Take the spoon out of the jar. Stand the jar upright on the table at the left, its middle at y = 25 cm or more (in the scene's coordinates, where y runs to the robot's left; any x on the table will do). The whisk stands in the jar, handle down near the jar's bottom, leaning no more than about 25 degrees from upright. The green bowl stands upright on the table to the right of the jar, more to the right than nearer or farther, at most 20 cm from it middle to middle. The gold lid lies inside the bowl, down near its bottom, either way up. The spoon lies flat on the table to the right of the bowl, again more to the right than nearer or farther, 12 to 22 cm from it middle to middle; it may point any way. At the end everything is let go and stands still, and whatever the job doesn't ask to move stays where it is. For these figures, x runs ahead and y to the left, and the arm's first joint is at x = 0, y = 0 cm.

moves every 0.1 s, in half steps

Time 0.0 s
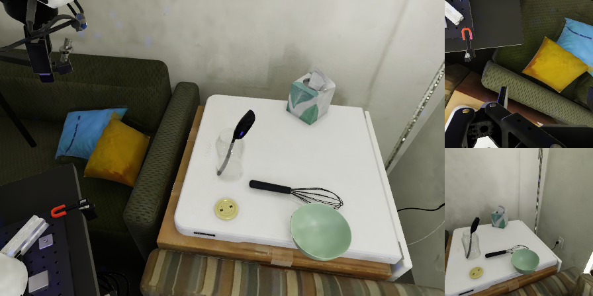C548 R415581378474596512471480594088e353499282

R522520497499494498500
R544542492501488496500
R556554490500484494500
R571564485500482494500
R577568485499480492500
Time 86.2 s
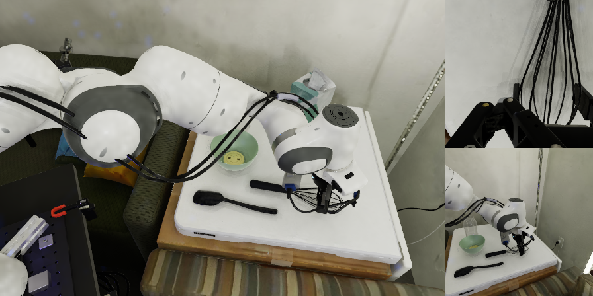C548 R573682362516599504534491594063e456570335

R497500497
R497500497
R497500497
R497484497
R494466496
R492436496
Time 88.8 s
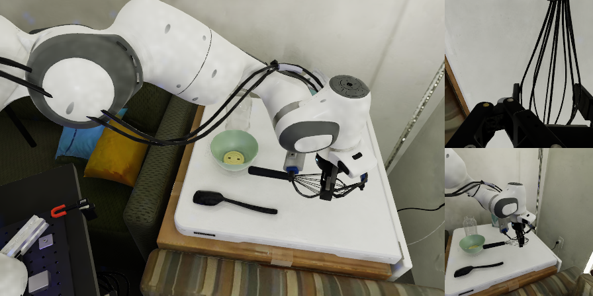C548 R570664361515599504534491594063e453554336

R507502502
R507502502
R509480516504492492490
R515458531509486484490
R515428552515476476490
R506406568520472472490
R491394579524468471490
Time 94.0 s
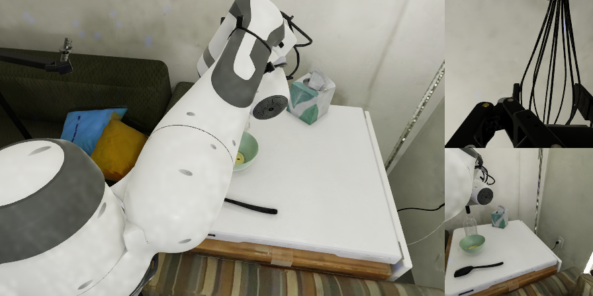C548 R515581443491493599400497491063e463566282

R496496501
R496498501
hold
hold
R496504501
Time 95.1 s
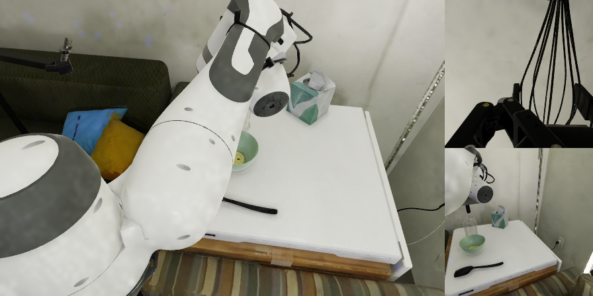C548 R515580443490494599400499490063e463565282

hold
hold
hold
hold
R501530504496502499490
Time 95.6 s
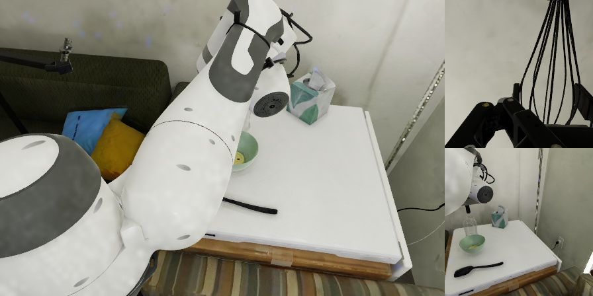C548 R515581443490494599400498490063e463565282

R502560506492502501490
R502560506492502501490
R504570505
R508574504
R509584503e504534513
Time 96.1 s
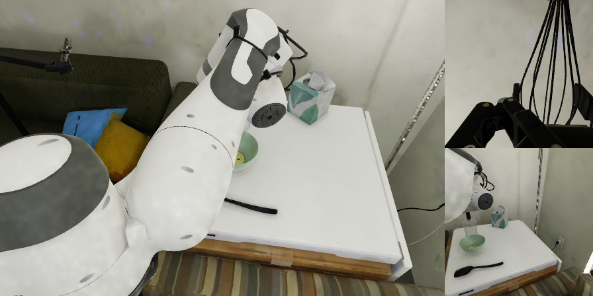C548 R514594443490500599401497490063e463567283

R509592503505502496490e505544515
R508594504508502497490
R508592506510502499490
R508564506511502501490
R508560506513502500490e503532520
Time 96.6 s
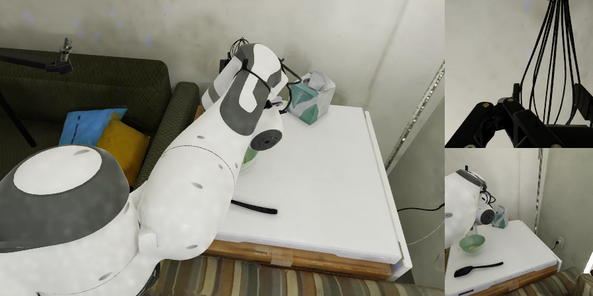C548 R514612442490502599401497490063e464573285

R506554506510502499490e503524522
R507554508510504499490
R506544511508504497490
R504536511510502499490e504512524
R502530512510502499490e502506525
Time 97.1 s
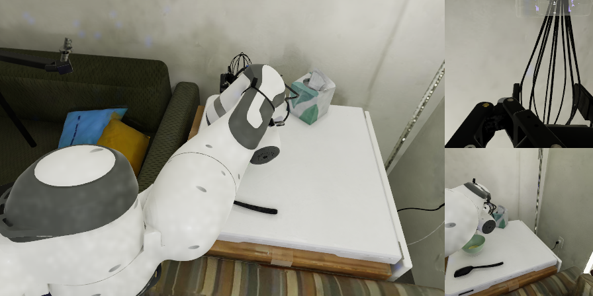C548 R515622442490501599401497490063e464576287

R503526509510502499490
R503520509508502497490
R503514509508502497490
R501512510508502497490e503488522
R499514509508502499490e504486524
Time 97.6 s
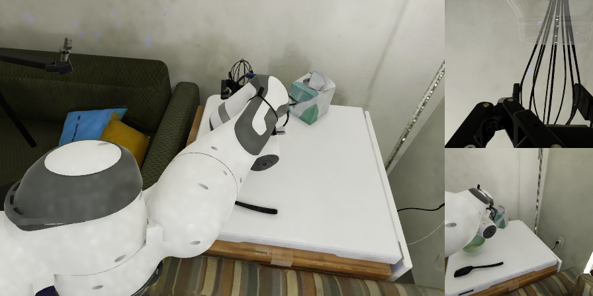C548 R515627442490500600401497490063e464576289

R499516509506502498490
R499510509
R499500509
R499498509
R498498507
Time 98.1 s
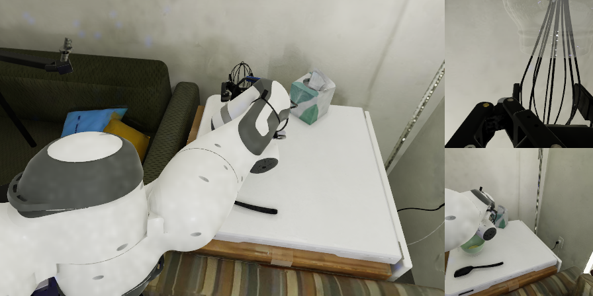C548 R516628442490500600401497490063e464576291

R498498507
R498498507
R498498507504502499526
R497500505502500499526
R497500503500500500526
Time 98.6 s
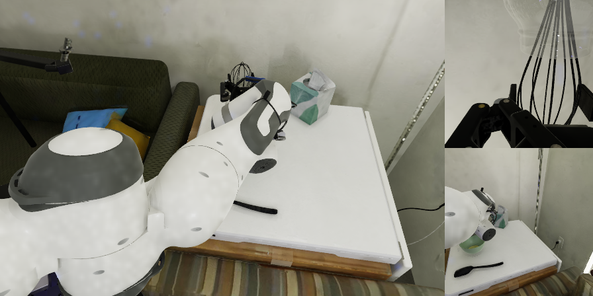C548 R515628443491498600400498491073e464575292

R498500501500500500519
R500502500500500500510
hold
hold
hold
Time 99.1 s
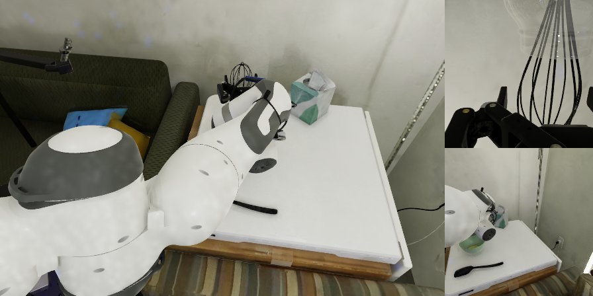C548 R515628443491498600400498491088e464575292

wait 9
R503496472
R504492444
R507486420
R504482410
R495480415e489448436
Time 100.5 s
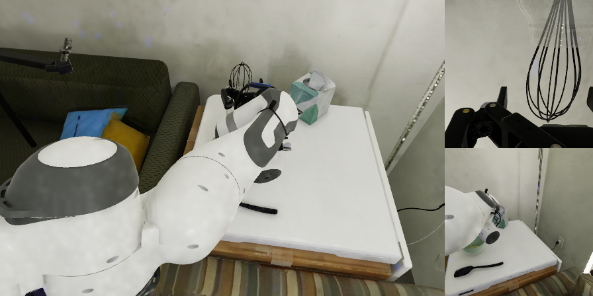C548 R519627434492496600400498492088e464573287

R487482429e489446449
R486464446
R490444457
R488450470
R485464480
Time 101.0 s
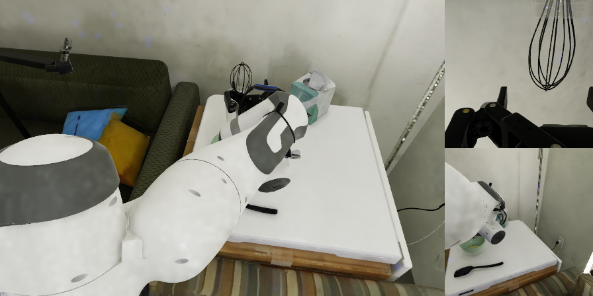C548 R520621426492497600400500492088e462566281

R483480487
R482488491
R485492492
R487494492498500507500
R491492492
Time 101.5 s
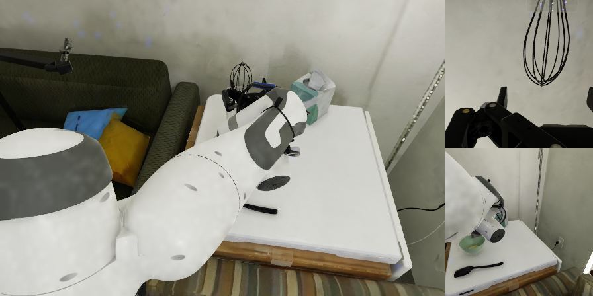C548 R519620425491497600400499491088e462564280

R496492493
R499494496
R500496500
hold
R504502505
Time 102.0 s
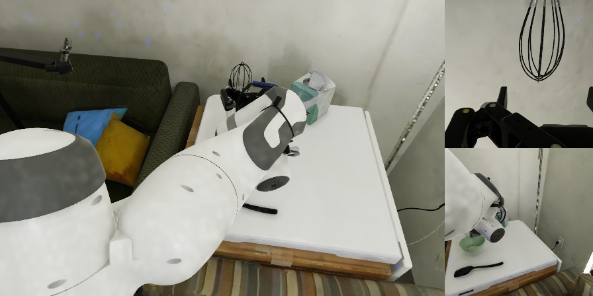C548 R518619424491498600400497490088e461562278

R504504505
R503504503
R503504503
R503502503
R501502504
R501502504
R501500504
R501500504
hold
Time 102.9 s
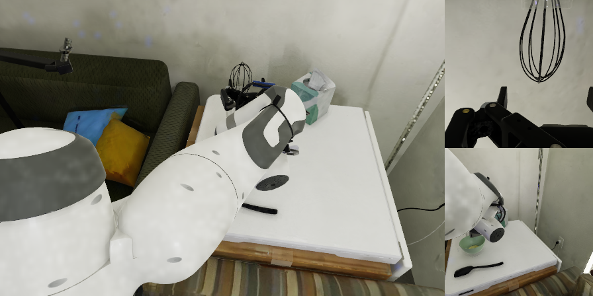C548 R518619424491498600400497491088e462562279

hold
hold
R504500501
R504500501
R504500501
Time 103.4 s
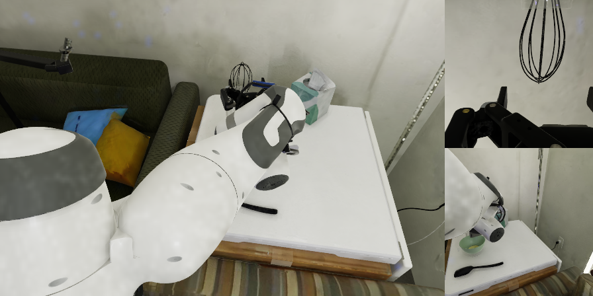C548 R518619425491498600400497491088e462562279

hold
hold
hold
hold
hold
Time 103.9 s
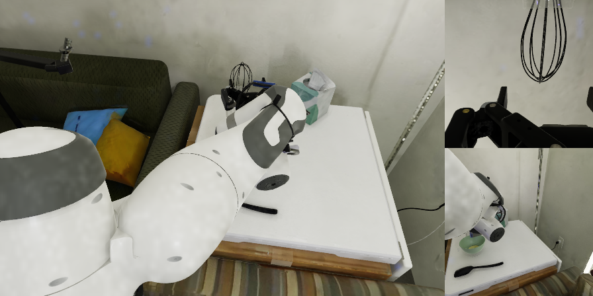C548 R518619425491498600400498491088e462562279

done
